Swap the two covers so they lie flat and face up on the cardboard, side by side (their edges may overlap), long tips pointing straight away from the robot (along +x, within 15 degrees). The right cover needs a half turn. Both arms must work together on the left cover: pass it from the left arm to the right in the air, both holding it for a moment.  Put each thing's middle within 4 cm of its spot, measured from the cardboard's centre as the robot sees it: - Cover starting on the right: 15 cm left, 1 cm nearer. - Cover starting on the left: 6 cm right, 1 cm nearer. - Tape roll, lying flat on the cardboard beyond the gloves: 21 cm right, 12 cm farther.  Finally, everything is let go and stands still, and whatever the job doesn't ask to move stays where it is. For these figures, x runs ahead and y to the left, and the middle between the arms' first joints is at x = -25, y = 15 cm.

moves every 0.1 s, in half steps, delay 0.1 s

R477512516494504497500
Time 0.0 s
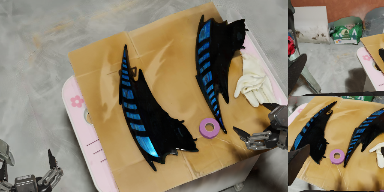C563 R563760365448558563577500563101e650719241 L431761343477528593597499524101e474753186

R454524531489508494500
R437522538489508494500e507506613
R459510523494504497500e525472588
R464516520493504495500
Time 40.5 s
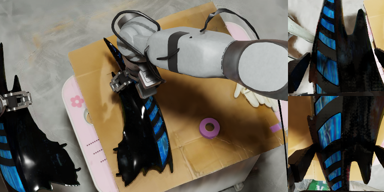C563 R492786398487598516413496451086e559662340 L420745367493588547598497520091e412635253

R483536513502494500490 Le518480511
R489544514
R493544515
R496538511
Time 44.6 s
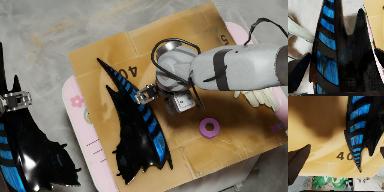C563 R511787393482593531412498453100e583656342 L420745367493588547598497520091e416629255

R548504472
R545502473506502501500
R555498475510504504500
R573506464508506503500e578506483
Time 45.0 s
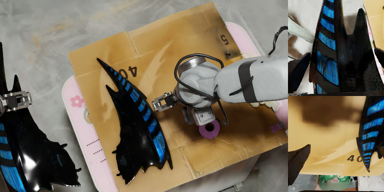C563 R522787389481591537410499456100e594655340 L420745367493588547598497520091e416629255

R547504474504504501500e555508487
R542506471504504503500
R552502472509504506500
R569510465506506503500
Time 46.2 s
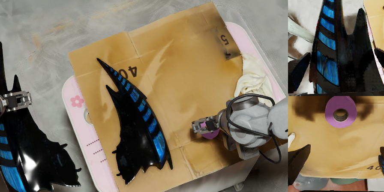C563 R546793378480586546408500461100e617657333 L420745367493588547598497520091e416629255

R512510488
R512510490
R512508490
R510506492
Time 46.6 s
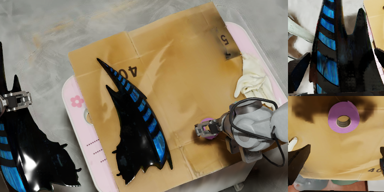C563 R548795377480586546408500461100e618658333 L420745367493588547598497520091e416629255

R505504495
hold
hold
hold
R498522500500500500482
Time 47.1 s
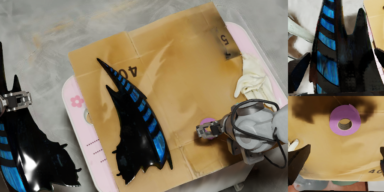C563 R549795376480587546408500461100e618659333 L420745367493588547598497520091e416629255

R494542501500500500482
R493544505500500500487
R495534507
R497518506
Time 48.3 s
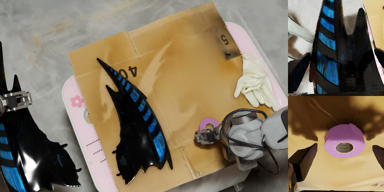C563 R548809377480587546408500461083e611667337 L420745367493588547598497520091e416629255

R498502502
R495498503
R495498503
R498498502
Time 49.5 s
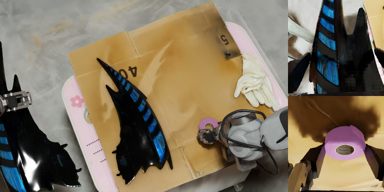C563 R548810377480586546408500461058e611667337 L420745367493588547598497520091e416629255

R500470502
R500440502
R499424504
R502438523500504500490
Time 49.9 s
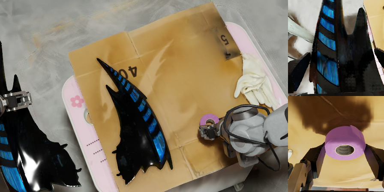C563 R548802377480586546408500461058e614663335 L420745367493588547598497520091e416629255

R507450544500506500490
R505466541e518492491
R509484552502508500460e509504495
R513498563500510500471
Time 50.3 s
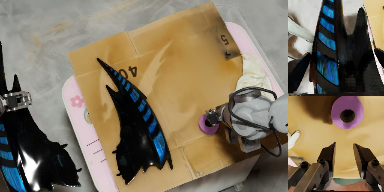C563 R548794384482587547407500464023e617659333 L420745367493588547598497520091e416629255

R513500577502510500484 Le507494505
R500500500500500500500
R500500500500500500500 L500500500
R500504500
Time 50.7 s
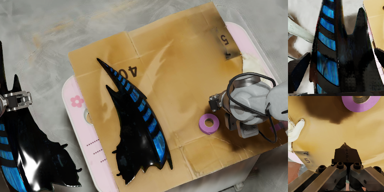C563 R549793392483586547406500467000e616660334 L420745367493588547598497520091e417629256

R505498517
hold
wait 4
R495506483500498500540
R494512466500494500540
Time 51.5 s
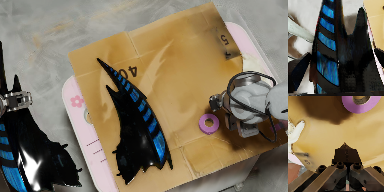C563 R550793393483586548405500468004e616660334 L420746367493588547598497520091e417628256

R492520452498492500540
R496520451498494500540
R497524457500494500540
R499530461500496500529
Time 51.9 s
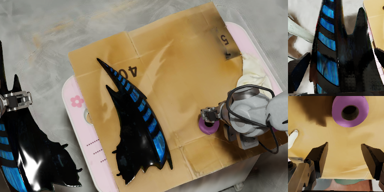C563 R548796385481586547407500463060e616661334 L420746367493588547598497520091e417628256

R503538472498498498514
R501538484
R501532494
R502526498e500522502
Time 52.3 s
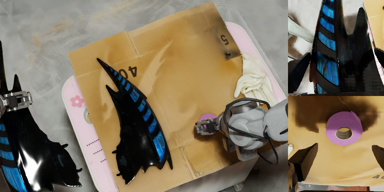C563 R547803381481587546408500462081e614665335 L420746367493588547598497520091e417628256

R500520500e502520500
R504516501
R504514501
R502514500
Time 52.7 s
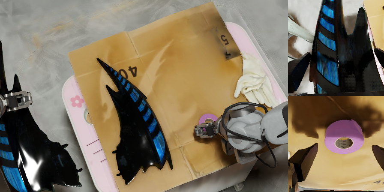C563 R548807380481587546408500462081e613668336 L420746367493588547598497520091e417628256

R500516500
R500514502
R500508502
hold
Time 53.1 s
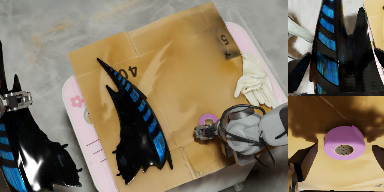C563 R547810380481587546408500462081e612670336 L420746367493588547598497520091e417628256

hold
hold
R500500500500498500460
R500500500500498500460
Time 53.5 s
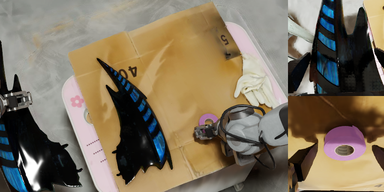C563 R547810380481587546408500461076e612670336 L420746367493588547598497520091e417628256

R502500500500500500460
R502500500500500500460
R502500500500500500460
R502500500500500500460
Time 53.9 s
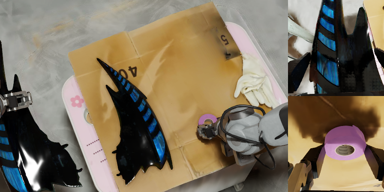C563 R547810380480586546408500461057e612669336 L420746367493588547598497520091e417628256

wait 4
R500470500
R500440500
R494450499
R496458510
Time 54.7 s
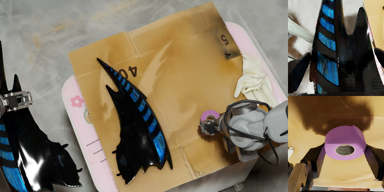C563 R548803381481586547408500461057e615666335 L420746367493588547598497520091e417628256

R502454521498504500490
R503460551502508502490
R502476567502508502490e504502499
R509488565500508500490
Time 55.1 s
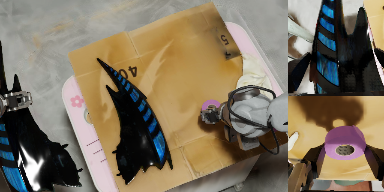C563 R549796387482587546407500464057e617662333 L420746367493588547598497520091e417628256

R507492566502508500490 L517500507
R508496568502508500490 L536500514
R507498574500508500490 L548500518
R505498554500506500490 L532500514
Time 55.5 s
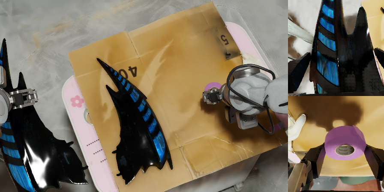C563 R551795400485587547405500469057e616663334 L424745369493588547598497521091e419628258

R505496554502506500490 L530500513
R506500560500508500490 L536500516
R507496576502510500490 L545500520e499518516
R503496553502506500490e487520506 L528500513e491522507
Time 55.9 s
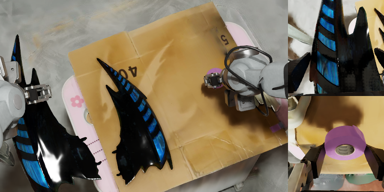C563 R553795412487587548403500475057e612665336 L431746372493588546598497521091e422628262

R505498552502506500490e487522506 L530500513
R507502562500508500490 L534498516
R509498577500508500490 L547498522
R503496553502506500490 L530498515e494522509
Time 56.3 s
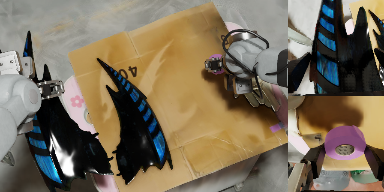C563 R555795423489587548402500479057e607669338 L438746375493588546598497521091e422631264

R507496554502508500490 L528498515e488528508
R505502562500508500490 L536500516
R507496578502508500490 L547500520
R507496554502506500490 L530498515
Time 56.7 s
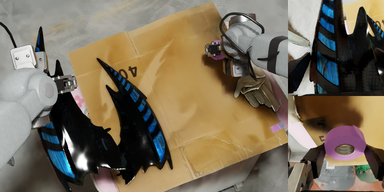C563 R556795435492587549401500484057e600672340 L445746378493588546598497520091e422634268

R509500552502508500490 L530498515e496526511
R506508560500508500490 L539498519e495536517
R505506564500508500490 L550500519
R508522548502506500490 L555500524
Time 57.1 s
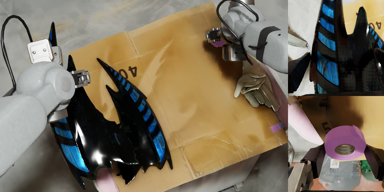C563 R558796446494587549401500489057e592679342 L452746381493588546598497521091e424638271

R508540534502506498490 L562498529
R504536513 L543498520e499540518
R499530506 L539498521e493552517
R499534504 L552502525
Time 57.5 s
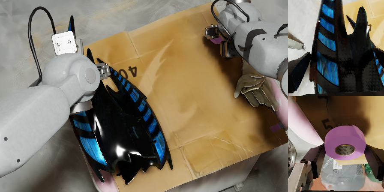C563 R559802452496587550400500492057e582689341 L462745385492588547598498520091e427642277

R496530497 L548498518
R494520497 L540496517e505536517
R497512504 L533498520e503548519
R496516499 L548502518
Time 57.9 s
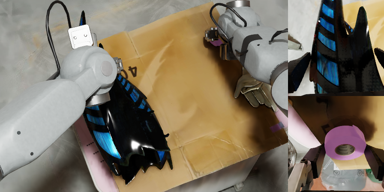C563 R560806452496587550400500492057e579694340 L470745389492588547598498521091e429648281

R494512497 L528500513
R494504499 L516498511
R494502499 L516498511e501536508
R492502499 L523498510e498544510
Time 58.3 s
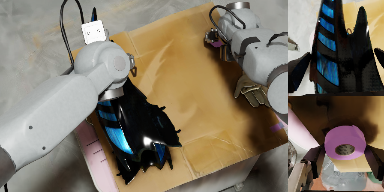C563 R560808452497586550400501492057e578696340 L476745391492588547598498520091e432652284

R492502497 L521502508
R492502497 L515500509
R494502497 L513500508
L513500506e503524507
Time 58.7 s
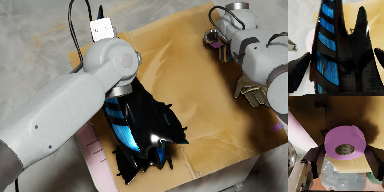C563 R559808452496587550400500492057e578696340 L480745393493588547598497520091e432657286

L511498506e501528504
L510500504
L504498503
hold
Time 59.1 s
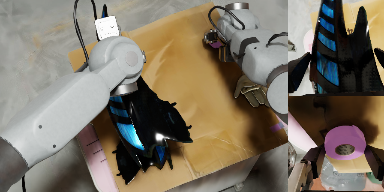C563 R559808452496587550400500492057e578696340 L482745393493588547598497520091e433660287

hold
hold
R500500500500500500522
R500500500500500500522
R500500500500500500519
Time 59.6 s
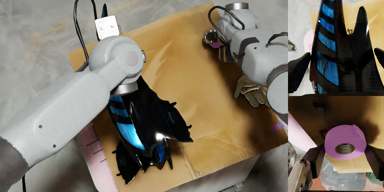C563 R559808452496587550400500492066e578696340 L482745393493588547598497520091e433661287

R500500500500500500506
hold
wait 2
R502460476
R502422452500500502500
